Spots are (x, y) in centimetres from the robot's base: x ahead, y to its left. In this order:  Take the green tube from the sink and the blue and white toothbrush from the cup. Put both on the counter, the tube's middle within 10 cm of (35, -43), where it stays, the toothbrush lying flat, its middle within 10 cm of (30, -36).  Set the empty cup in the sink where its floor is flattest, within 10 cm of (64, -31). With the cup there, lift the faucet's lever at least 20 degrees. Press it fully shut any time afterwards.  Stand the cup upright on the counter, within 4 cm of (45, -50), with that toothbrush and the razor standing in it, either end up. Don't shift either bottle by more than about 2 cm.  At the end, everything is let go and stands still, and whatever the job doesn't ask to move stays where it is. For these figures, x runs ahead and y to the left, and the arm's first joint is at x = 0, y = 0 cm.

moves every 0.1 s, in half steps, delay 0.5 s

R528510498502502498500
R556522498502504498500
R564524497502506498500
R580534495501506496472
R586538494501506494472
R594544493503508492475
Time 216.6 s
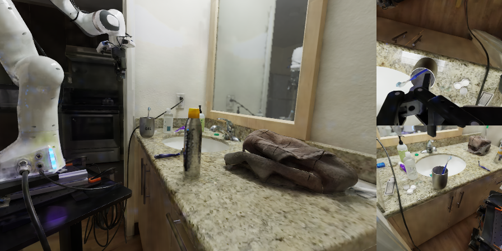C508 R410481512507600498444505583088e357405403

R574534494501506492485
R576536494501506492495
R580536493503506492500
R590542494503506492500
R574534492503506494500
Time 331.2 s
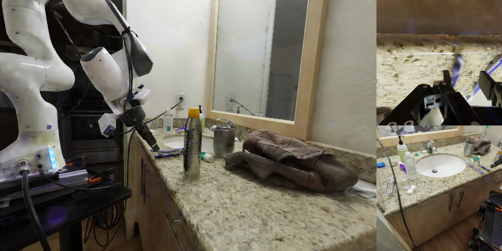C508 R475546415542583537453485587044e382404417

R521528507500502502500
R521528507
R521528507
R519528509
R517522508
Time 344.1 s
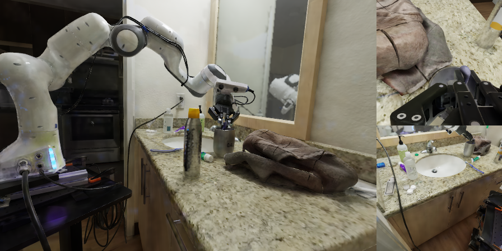C508 R538527428491559419401486500014e443449434

hold
R500498500500500500520
R500498500500500500520
R500498500500500500520
R500498500500500500511
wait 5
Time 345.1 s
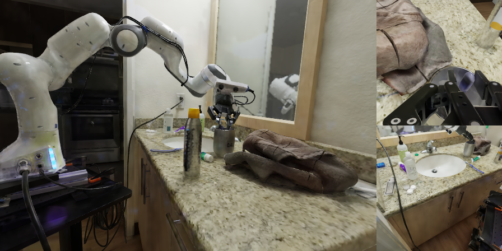C508 R538527428491559419401486500031e443449434

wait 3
R501476522
R500454544500502498500
R484446563501516494511
R468446573503532490511
R456468565504542485508
R454492549504548483500
R454516533504552483500
R453528523502554484500
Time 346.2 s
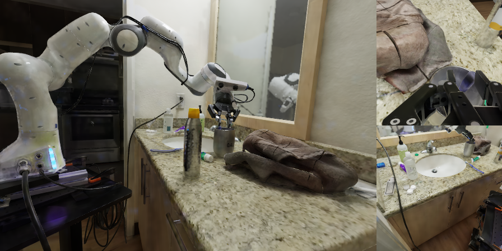C508 R538524431492559420401487501034e442449435

R454534520502554484500
R455534522502554482500
R459534524503554481500
R461534522504554483500
R466536519504554483500
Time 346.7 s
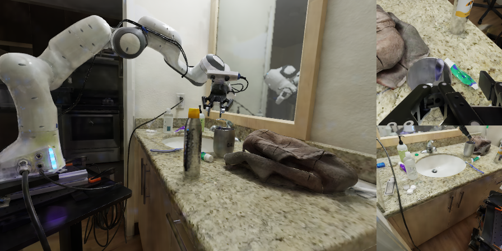C508 R529517441478563426403496525044e441450440

R468538518504552483500
R476546519504552483500
R483552521504552483500
R489562522504550483500
R495568523504550483500
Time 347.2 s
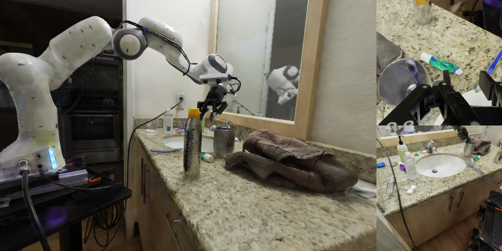C508 R520522446464569437416506554044e442451439

R495574521502548484500
R494572517502544486500
R492564513502536488500
R489554506501526492500
R484542498499516496500
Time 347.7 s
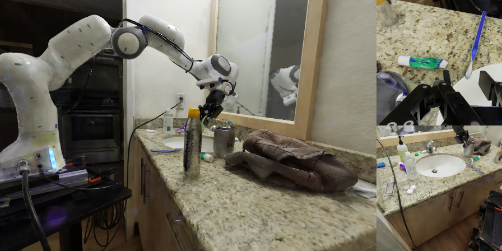C508 R516529449454576453439512578044e443451435

R481530497500510498500
R481522497500506500500
R481516497
R483516496498504498500
R483516494
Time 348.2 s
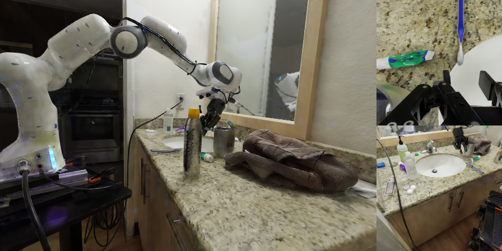C508 R516540452452581466460514591044e444451431

R485514496
R487508496
R490504497
R492500497
R492500499
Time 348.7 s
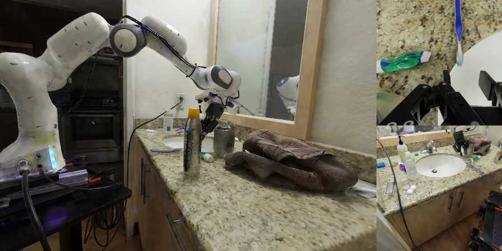C508 R514545452451581468463514592044e444451430

R494500499
R494500499
hold
hold
hold
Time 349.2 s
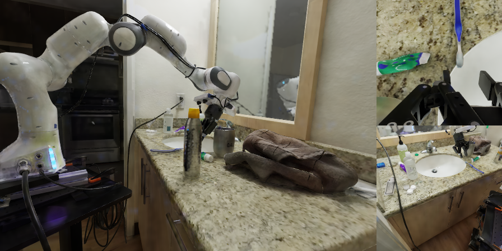C508 R513546451451581468464515592044e444450429

hold
hold
hold
hold
hold
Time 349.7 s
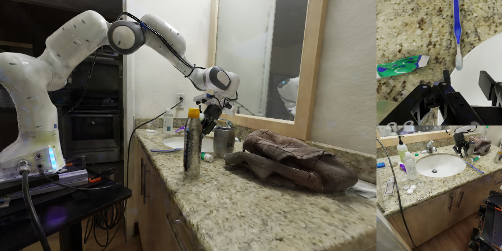C508 R512546451451581468464515592044e444449429

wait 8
R489512493
R478522489
R470528486500498500500
R472520486
R474516485
R478512489
R480510489
R483510490
R484512490
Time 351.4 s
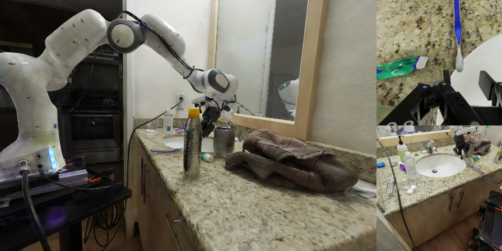C508 R511549451451581468464515592044e443448428

R484512490
R486510490
R489504493
R493500495
R495496497
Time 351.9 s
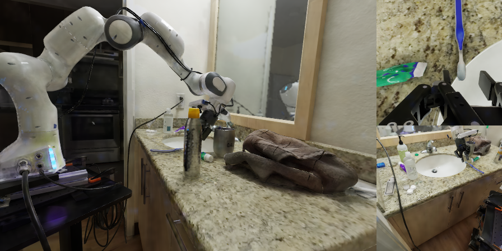C508 R508553449451581468464515592044e442446426

R497496496
R497496496
hold
hold
hold
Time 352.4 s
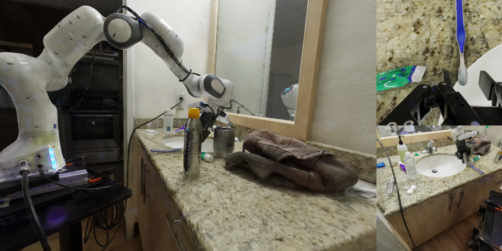C508 R506555448451581468464515592044e442445426

hold
hold
hold
hold
hold
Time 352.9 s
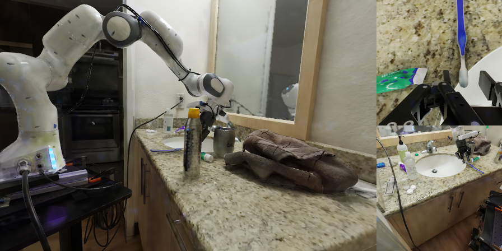C508 R506554447452581467464515592044e441444426

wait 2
R502502502500498500460
R502502502500498500460
R500502502500500500460
R500502502500500502469
R500502502500500502479
R500502502500500502488
R500502502500500502488
R500502502500500502488
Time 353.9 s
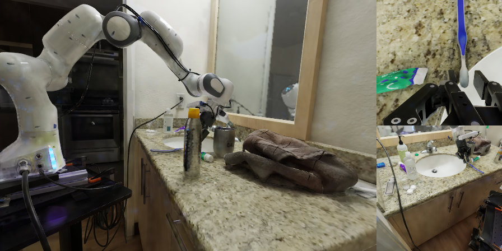C508 R506554447452581467463515592026e441444426

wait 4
R495470505502498498490
R489440510503498495490
R499402506514494484490
R506368499521492473490
R511356490527488464490
R508360483531488461490
R505372477533488459490
R503386477533488459490
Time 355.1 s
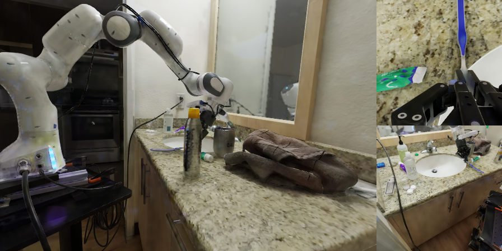C508 R506552448453582467463515592012e440442425

R503396477531486459490
R505402477531486459490
R509404479530486457490
R511404478530486457490
R515404478530488457490
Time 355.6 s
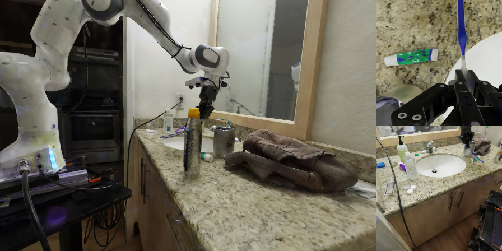C508 R514530449472593478460510591012e428426421

R517404477528488456490
R523406475528488456490
R527410474528488456490
R532412469528488456490
R538416467526488456490
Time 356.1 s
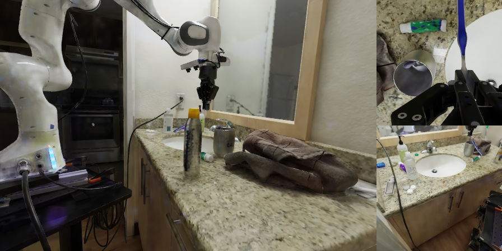C508 R522510447501600498453502588012e410413417

R545420463526490456490
R553424462526490456490
R559434462526490456490
R563440461526490454490
R548464467517494465490
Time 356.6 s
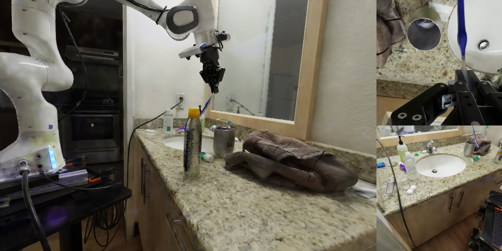C508 R530494446524596517446498584012e399407417

R534488471511496476490
R525504478506498483490
R522508483506500485490
R520510481504500487490
R516506482503502490490
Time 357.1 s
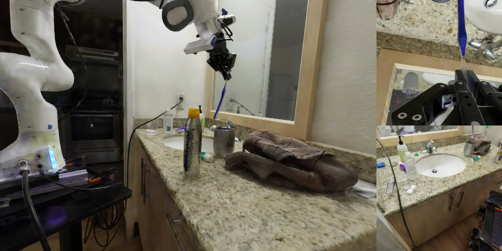C508 R542480442545581538439497579012e396407415

R512502482501502492490
R508496483501504494490
R506494483501504494490
R506492483501504494490
R506492483501504494490
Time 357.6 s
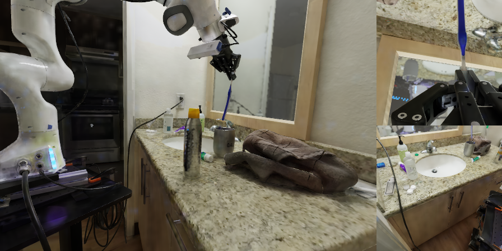C508 R546480440551574544436498577012e398407414

R504496485
R501498490
R497500496
R496502501
R494502503
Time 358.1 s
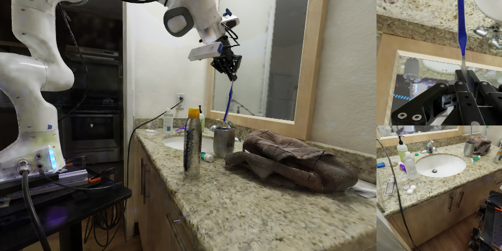C508 R547480439552573545436499577012e399408414

R494502501
R494502499
R496500499
R496500499
R496498499
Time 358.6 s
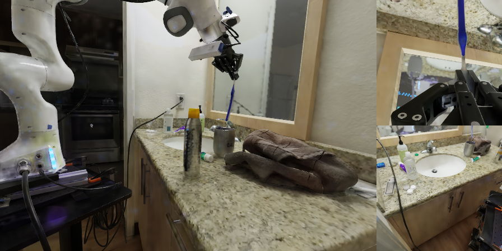C508 R548480438554571544437499578012e399408414

R496498501
R496498501
hold
hold
hold
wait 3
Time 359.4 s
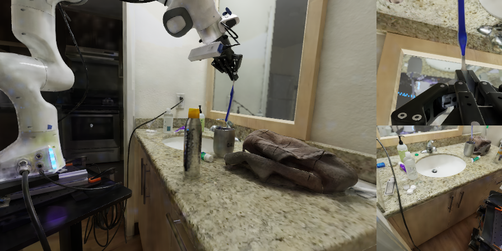C508 R548480438554572544437499578012e399408414

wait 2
R509522507
R516544516
R518572516
R518592514
R517578508
R515574506
R515562506
R513558508
